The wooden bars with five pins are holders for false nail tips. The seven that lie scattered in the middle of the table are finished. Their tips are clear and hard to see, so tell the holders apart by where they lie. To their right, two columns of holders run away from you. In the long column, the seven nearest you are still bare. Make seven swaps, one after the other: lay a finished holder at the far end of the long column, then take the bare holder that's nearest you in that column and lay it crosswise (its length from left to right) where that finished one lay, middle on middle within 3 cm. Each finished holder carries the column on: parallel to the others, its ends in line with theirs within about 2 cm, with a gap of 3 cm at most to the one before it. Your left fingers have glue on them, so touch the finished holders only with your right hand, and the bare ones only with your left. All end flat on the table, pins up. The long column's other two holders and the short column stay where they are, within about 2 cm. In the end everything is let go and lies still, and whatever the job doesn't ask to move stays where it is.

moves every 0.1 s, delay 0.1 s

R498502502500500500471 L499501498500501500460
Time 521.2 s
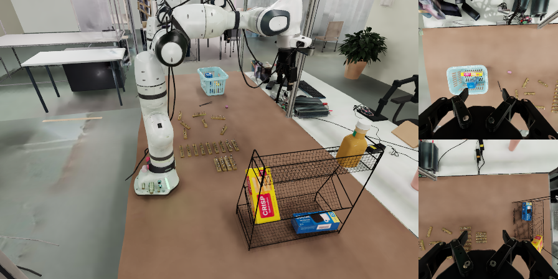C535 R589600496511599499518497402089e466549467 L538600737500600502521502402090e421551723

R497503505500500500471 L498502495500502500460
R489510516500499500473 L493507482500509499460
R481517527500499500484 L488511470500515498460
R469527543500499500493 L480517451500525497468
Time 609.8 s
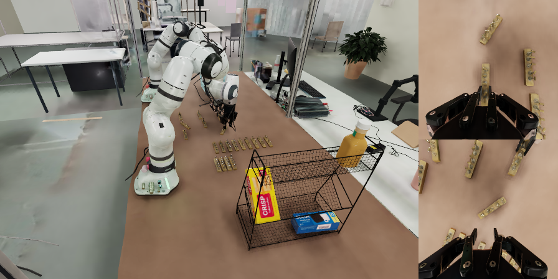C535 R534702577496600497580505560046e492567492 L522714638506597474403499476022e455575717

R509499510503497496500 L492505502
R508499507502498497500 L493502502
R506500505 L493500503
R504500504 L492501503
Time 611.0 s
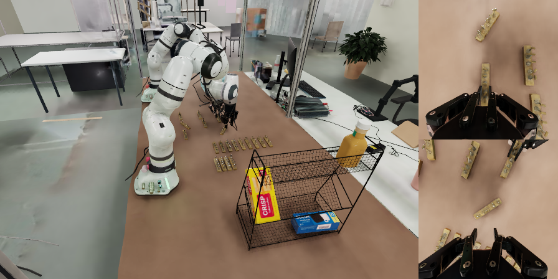C535 R537701579500600500579500562046e491567493 L520716638505596474403499477022e456576717

L500498502
L501498501
hold
hold
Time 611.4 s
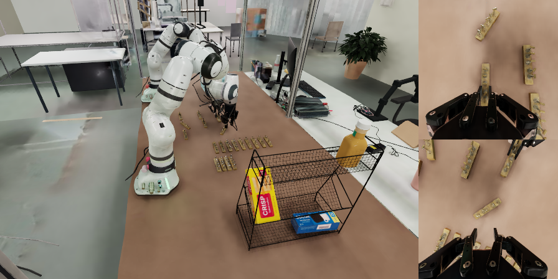C535 R537701579500600500579500562046e491567493 L520716639506597475403500476022e456576717

hold
hold
hold
hold
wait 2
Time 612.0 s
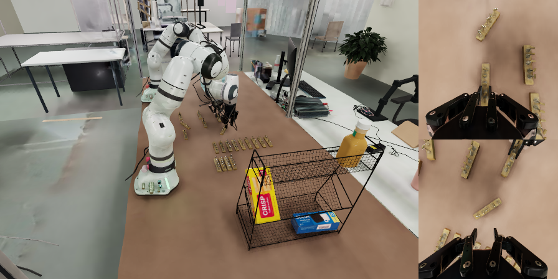C535 R537702579500600500579500561046e492567493 L520716639506597475403500476022e456576717

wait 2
L500500500500500500514
L500499500500500500512
L500493500500500500512
L500486500500500500505
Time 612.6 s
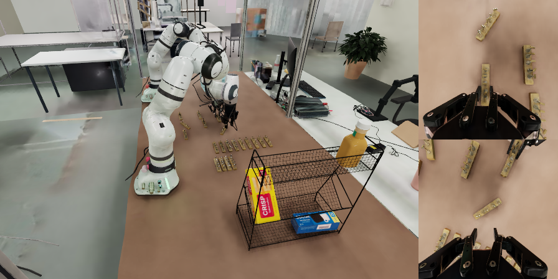C535 R537702579500600500579500561046e492567493 L520716639506597475403500476032e455575717

L499473500
L498462500
R497499501 L494458507500501501500
R495499502 L490458514
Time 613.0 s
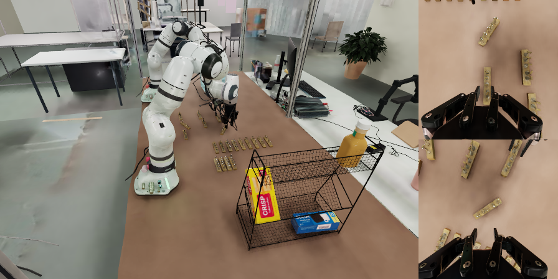C535 R537702579500600499579501561046e492567493 L521709638508596474403501476034e453573718

R482499507 L485468523498503502500
R470499511 L481479530497504501500
R449500517 L482489527497504501500
R432500520 L485495521498504501500
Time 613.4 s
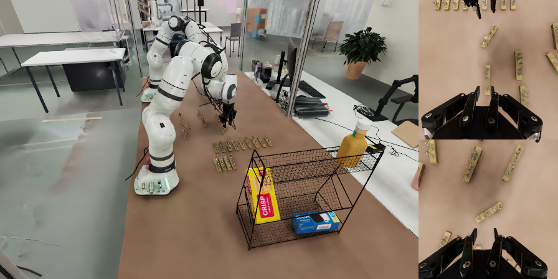C535 R532702582499600500578501563046e491567494 L519700643507596473403501477034e447567723

R420500522 L490496509497503501500
R416498522 L494495500497503500500
R417496521501502498500 L497494497497503500500
R420495521501502497500 L498494497497502499500
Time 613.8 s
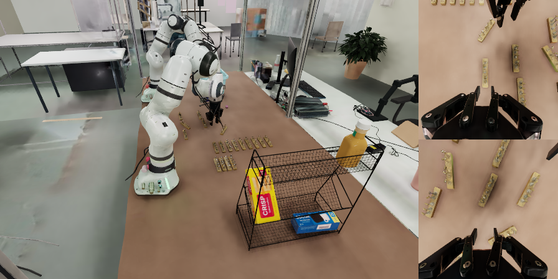C535 R512703591497600498577503563046e486567499 L517700648506596474402500478034e445565726

R422496521502502497500 L499494497497502499500
R422497521502503497500 L499494498497502500500
R424502521502503497500 L500495499
R425507522502503498500 L500497500
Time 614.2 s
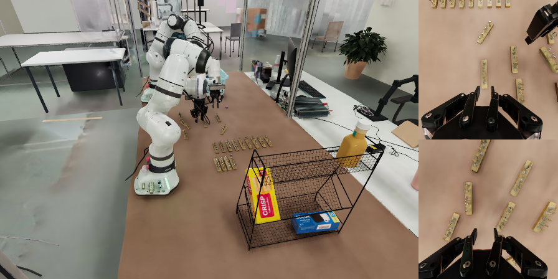C535 R482702600498600498577503563046e478566505 L516699647506596472402500479034e444565726

R436512520502502499500
R448517520502502499500
R469517517502503500500
R484516513503503500500
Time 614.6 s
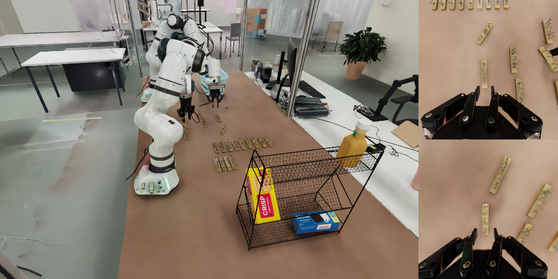C535 R461704605500600497577502564046e472568510 L516699647505596471402499480034e444564727

R496511510503503500500
R501507508503503500500
R502504507503503500500
R501502506503503500500
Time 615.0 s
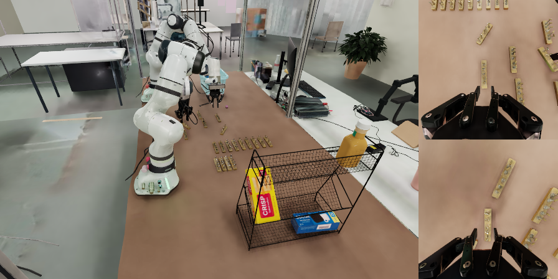C535 R459707606499600497577502563046e472570513 L516699647505595471402499480034e444564727

R500502506503502500500
R499502505503502500500
R499502504503502499500
R499502502
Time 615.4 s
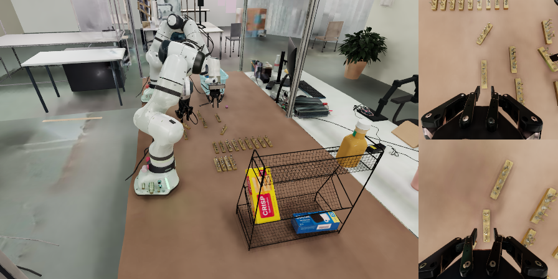C535 R459707607499600499578501562046e472570513 L516699647505595471402499480034e444564727

hold
R500500498
R501500497
R501500497
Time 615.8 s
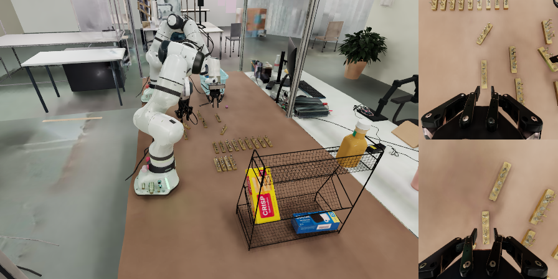C535 R459708608500600500579500561046e472571514 L516699647505595471402499480034e444564727

R500500497
R500499497
R500499498
R501498498
